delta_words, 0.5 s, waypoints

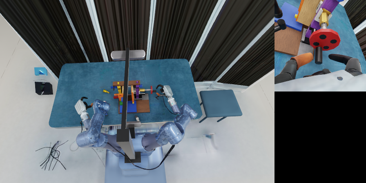R 164 1115 608, -88 43 21, -4 -50 86, 31, tips 3 100 112, -8 127 135, -13 79 74, -29 85 66, -47 88 59. L -399 1076 491, 50 50 71, -71 -24 66, 53, tips 0 94 122, 14 142 136, 23 76 91, 36 82 75, 55 87 71. Camera 1265, -1 88 48, 100 1 0

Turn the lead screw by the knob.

R left 18 down 29 away 13 tipaway 0 open 6t500500499i500499500r500500500l500500500 L right 0 tipaway 0 open 4t500501499i500500500r500500500
